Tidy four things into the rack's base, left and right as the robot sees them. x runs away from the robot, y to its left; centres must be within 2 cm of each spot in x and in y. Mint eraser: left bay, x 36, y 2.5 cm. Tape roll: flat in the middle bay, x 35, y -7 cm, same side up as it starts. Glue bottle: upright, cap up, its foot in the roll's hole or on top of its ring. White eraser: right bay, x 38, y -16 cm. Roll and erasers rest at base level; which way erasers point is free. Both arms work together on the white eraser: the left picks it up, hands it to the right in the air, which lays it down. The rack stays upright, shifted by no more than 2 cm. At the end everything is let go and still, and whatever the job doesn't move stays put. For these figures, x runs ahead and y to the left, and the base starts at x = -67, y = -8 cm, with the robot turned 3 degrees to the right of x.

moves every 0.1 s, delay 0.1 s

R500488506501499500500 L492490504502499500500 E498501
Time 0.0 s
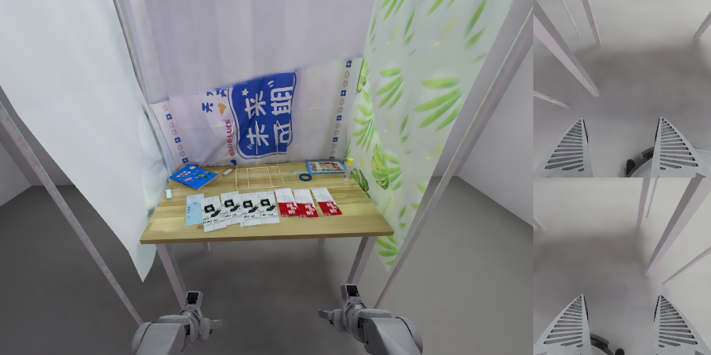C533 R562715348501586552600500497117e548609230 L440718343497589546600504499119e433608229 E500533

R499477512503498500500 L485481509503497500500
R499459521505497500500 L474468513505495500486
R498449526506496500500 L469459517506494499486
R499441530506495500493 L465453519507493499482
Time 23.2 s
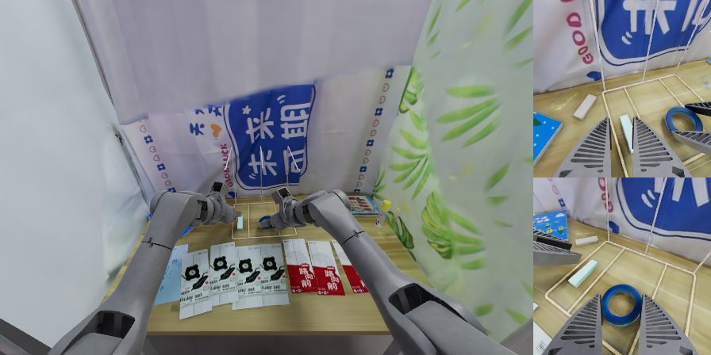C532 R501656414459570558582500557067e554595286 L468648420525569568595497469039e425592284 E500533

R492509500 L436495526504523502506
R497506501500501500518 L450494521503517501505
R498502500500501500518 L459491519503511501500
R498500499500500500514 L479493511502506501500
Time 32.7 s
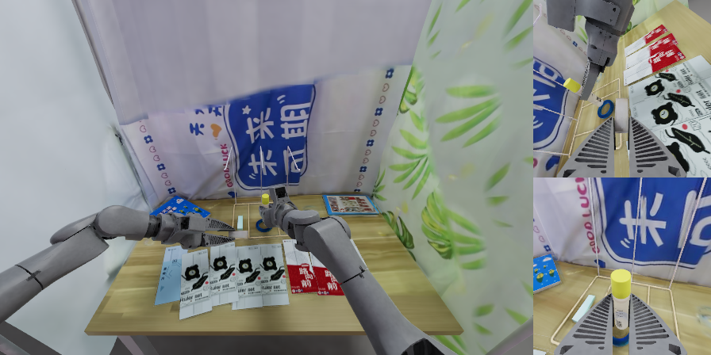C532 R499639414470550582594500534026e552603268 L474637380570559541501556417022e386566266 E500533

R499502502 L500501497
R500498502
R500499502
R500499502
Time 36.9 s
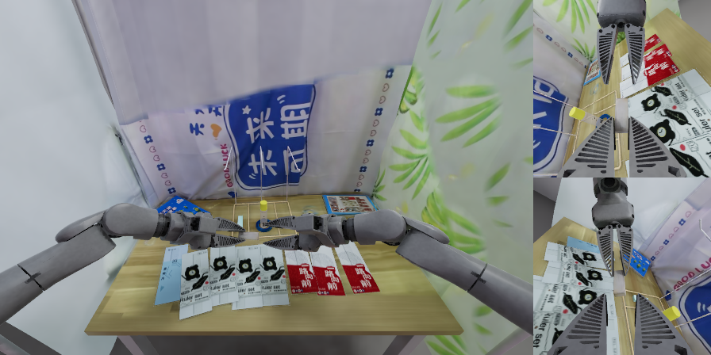C532 R501629372420547538509447585048e609588264 L483632375570559539497558418022e386565265 E500533

R471509508502495500500
R477504508
R487501505
R494500501
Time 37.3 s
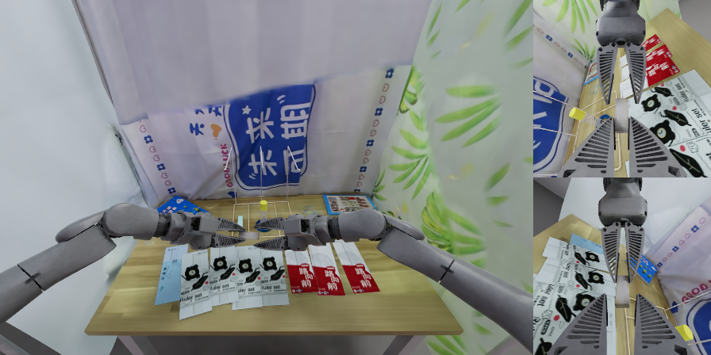C532 R492634375418547532500443582048e602591270 L483632375570559540497558418022e386565265 E500533

R498499500500500500467
R499500500500500500467
R499500500500500500484
R498499500500500500492
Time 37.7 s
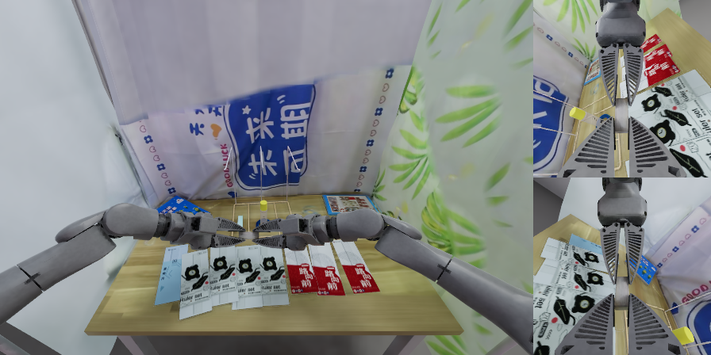C532 R492634375418547532500443582023e601591270 L483632375570559540498557418022e386565265 E500533

R499499500500500500492
R499499500500500500492
hold
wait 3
L500500500500500499526
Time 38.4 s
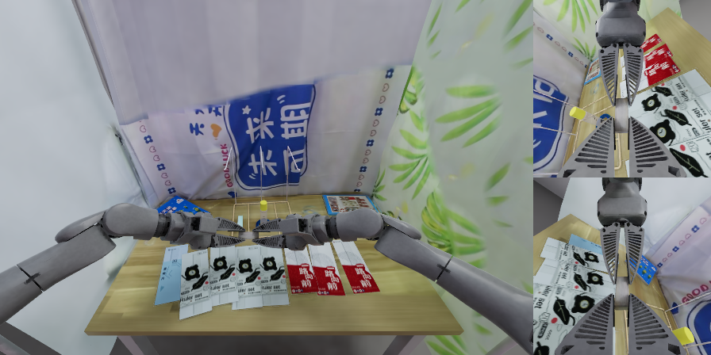C532 R492634375418547532500443582023e601591271 L483632375570559540498557418022e386565265 E500533

L500500500500500499526
L500500500500500500519
hold
hold
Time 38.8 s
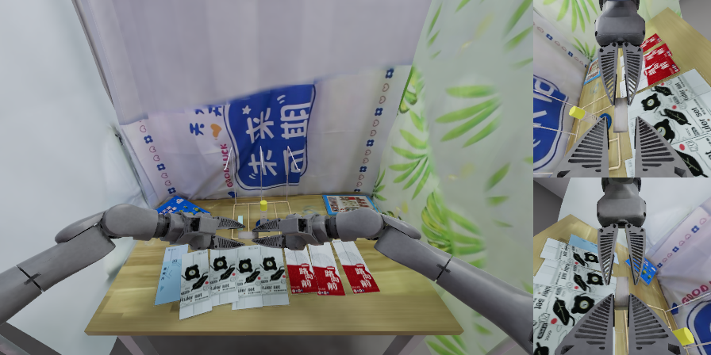C532 R491634375418547532500443582023e601591271 L483633375570559540498557418046e386565265 E500533

hold
hold
R505502503498505501490 L493494496
R509503506496509501490 L487489492
R516507509492515502490 L479485486
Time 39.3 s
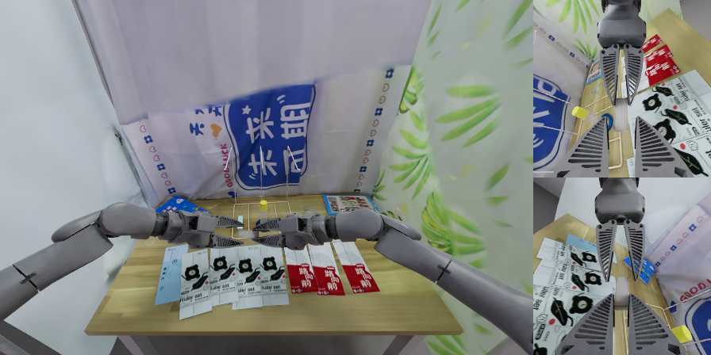C532 R492633376418547534502443582023e601591270 L482631375570559540498558418046e385565264 E500533

R520509512490520502490 L476483481
R523512512489523503490 L479488482
R524512512489524504490 L485494483
R523513511489524505490 L493498489
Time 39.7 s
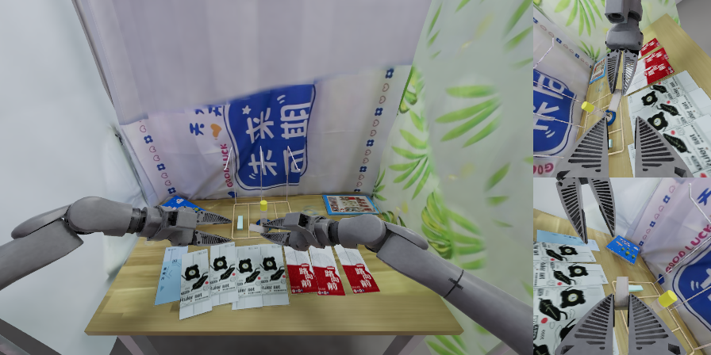C532 R501635382430549551530455584023e601594263 L472623371570559541499558419046e381556258 E500533

R522512511489524506490 L499502492e501504495
R521512511489524507490 L502502496e502508497
R521511511489524507490 L502502498
R520511511490524508490 L501502498
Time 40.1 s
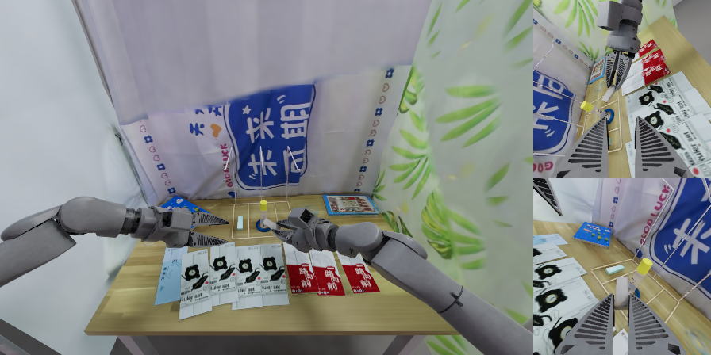C532 R511639389446552566560469573023e594599258 L471622369570559540498558418046e380556256 E500533

R519510512491524508490 L500501498
R517512512492523509490
R516511513492524510490
R511515521493524510490
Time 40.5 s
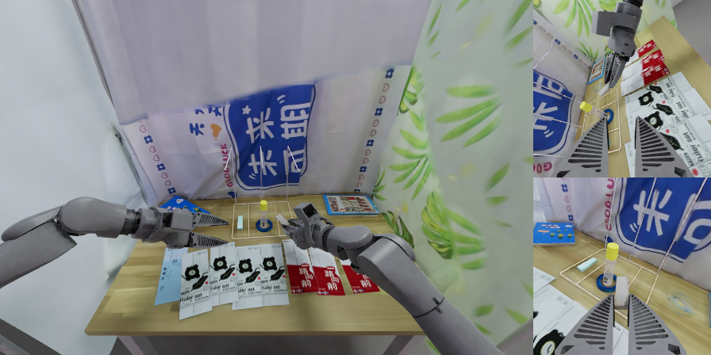C532 R520642395465554576585483551023e578605256 L471623369570559540498557418046e380556256 E500533

R504516528494524510490
R497515539496524509490
R493514546498524508490 Le501505498
R490516535500516506490 Le501505498
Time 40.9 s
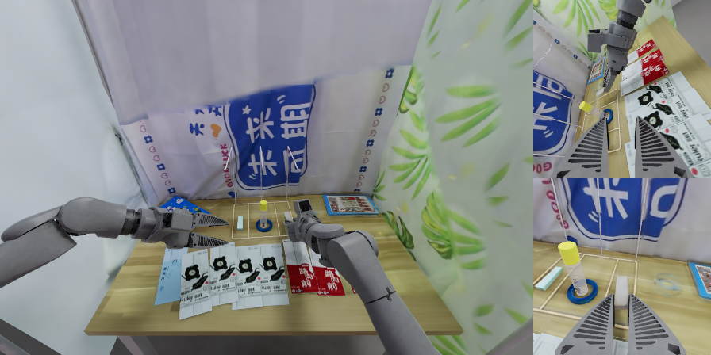C532 R524649408486557581598496519023e555606260 L471623369570559540498557418046e380556256 E500533

R491519520500508504490
R499518508500503501490
R502513504
R502511501
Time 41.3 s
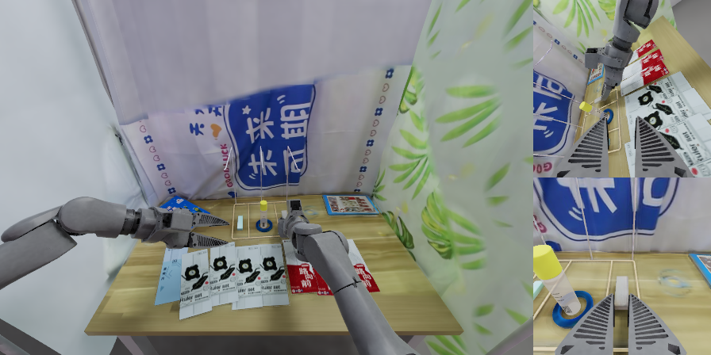C532 R521655415493557582600500509023e544602265 L471623369570559540498558418046e381557255 E500533

R501511500
R501507500500500500516
R502504499500500500516
R502501500500500500514
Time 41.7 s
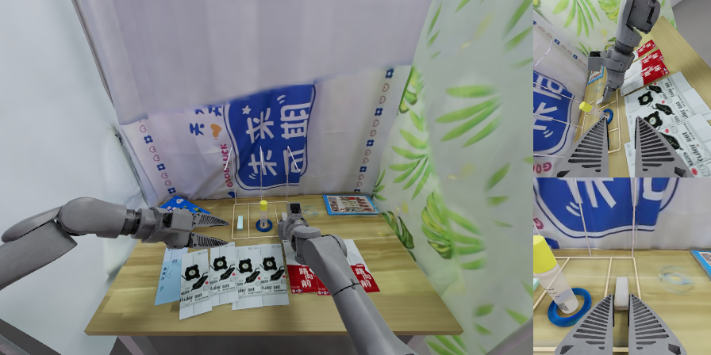C532 R521658416493556582600501508029e544602265 L471623369570559540498557418046e381557255 E500533

R502502499500500500506
R502502499
R502502499
R502501499
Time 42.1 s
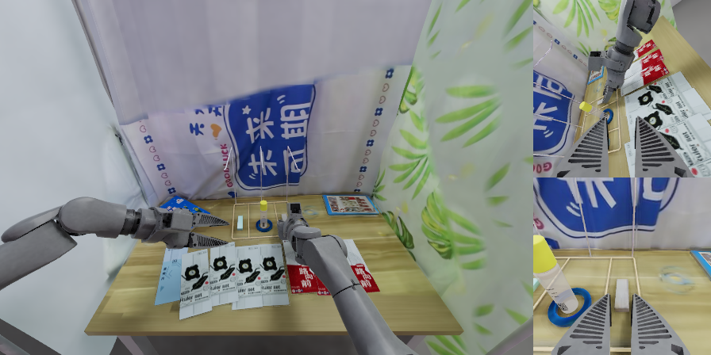C532 R521658416493556582600501508035e545602265 L471623369570559540498557418046e381557255 E500533

R501501500
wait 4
R501489495
R502478491
R506473473
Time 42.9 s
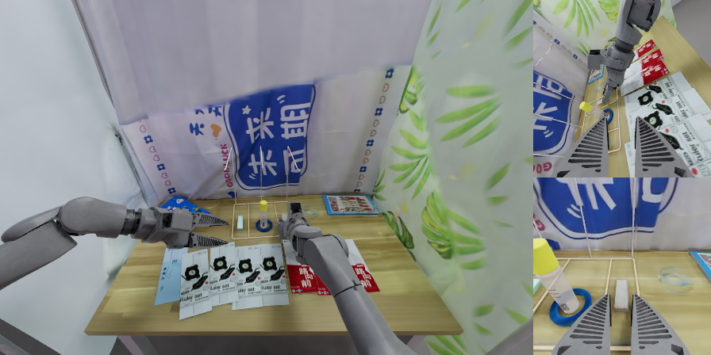C532 R521655415493556583600501508035e545603263 L471623369570559540498557418046e381557255 E500533

R509474458
R510480448
R510484446
R508491456
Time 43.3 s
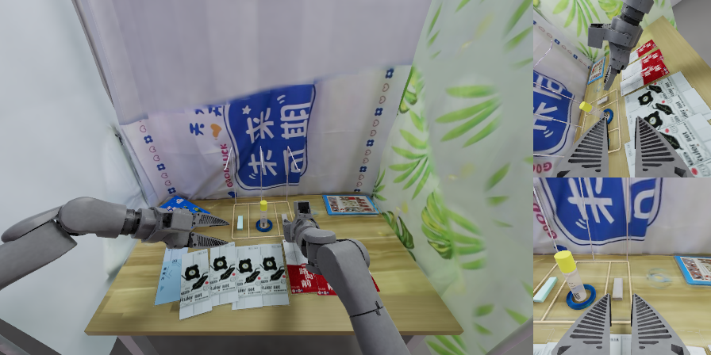C532 R525644400493555583600500508035e547605252 L471623369570559540498557418046e381557255 E500533

R506495468
R502498483
R499501492
R498501497
